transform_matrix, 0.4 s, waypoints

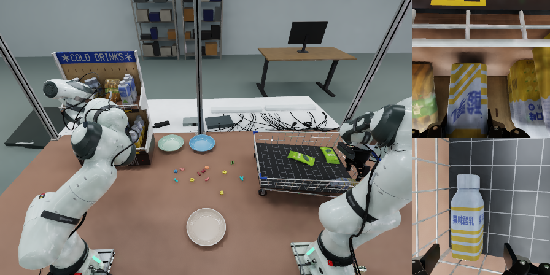R 328 -798 176, -22 2 -97, 97 -9 -22, 87. L 761 640 498, 89 3 -44, -3 100 2, 46. Camera -361 8 996, 79 -3 -61, -4 -100 0
right matrix: 0.096 0.970 -0.222 0.328 0.995 -0.093 0.022 -0.798 0.001 -0.223 -0.975 0.176; gripper: 0.087
left matrix: -0.445 -0.026 0.895 0.761 0.010 0.999 0.035 0.640 -0.895 0.025 -0.445 0.498; gripper: 0.046

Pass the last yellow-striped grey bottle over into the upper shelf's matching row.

right matrix: 0.104 0.972 -0.210 0.327 0.995 -0.104 0.014 -0.798 -0.008 -0.210 -0.978 0.164; gripper: 0.086
left matrix: -0.549 -0.026 0.835 0.769 0.001 1.000 0.031 0.636 -0.836 0.018 -0.549 0.502; gripper: 0.007
